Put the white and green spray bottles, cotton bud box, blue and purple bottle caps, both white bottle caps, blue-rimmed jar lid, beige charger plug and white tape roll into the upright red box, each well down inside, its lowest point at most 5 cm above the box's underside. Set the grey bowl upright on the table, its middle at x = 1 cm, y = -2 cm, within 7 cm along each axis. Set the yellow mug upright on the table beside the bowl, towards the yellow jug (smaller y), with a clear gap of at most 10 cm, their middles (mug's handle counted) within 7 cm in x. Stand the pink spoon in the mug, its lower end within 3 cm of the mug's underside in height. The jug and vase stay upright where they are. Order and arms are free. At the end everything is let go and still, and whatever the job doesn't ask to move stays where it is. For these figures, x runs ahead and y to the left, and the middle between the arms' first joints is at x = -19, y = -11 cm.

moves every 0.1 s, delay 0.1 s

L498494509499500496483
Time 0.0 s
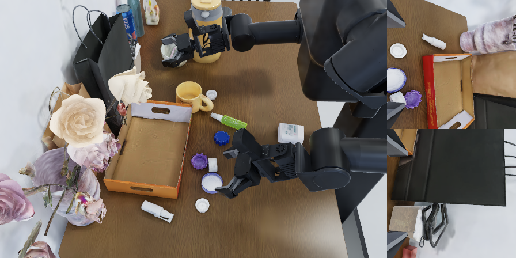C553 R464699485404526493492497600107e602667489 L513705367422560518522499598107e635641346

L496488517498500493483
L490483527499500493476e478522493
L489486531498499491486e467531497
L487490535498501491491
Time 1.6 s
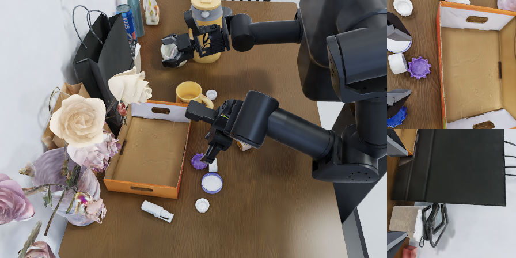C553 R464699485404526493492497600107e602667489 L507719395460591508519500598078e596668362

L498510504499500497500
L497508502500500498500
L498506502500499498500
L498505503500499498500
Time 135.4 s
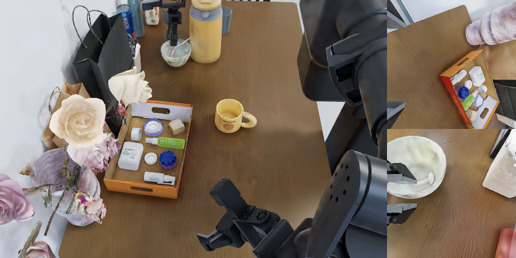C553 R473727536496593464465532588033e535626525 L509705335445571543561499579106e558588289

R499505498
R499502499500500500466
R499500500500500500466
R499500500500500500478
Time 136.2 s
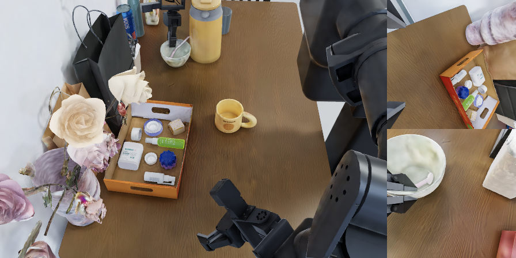C553 R473728535496593464464533588008e535626523 L509705335445571543561499579106e558588289

hold
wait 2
R498487495500498500492
R496474488500495500492
R496468479499493501493
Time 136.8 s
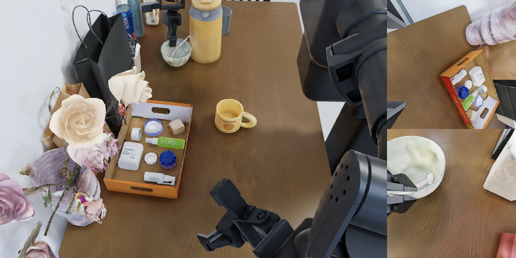C553 R474726534498594465463531587008e536624526 L509705335445571543561499579106e558588289

R496469472498491501493
R500475467497493501493
R500479466498495501493
R503481464498496501493
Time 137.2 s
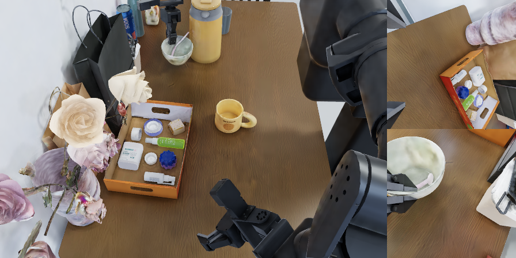C553 R475717525501594466454531583008e539617533 L509705335445571543561499579106e558588289

R502482462498497501493
R503483462
R503484462
R504485462
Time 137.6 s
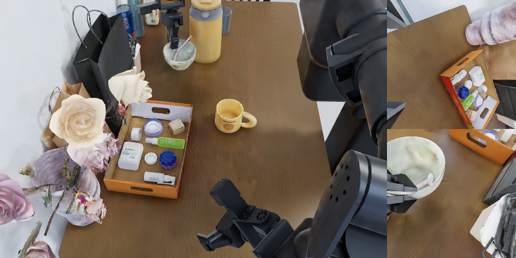C553 R478712509502594466452531582008e542615536 L509705335445571543561499579106e558588289

R505487462
R506489462e503507500
R506489462e503509499
R507490459497499500493
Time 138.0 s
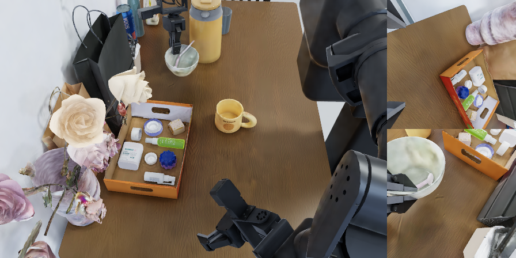C553 R480708496502594466452530582008e543615536 L509705335445571543561499579106e558588289

R508491459497498500493
R508491460497498500493
R508491461498498500493
R508492461498497500493
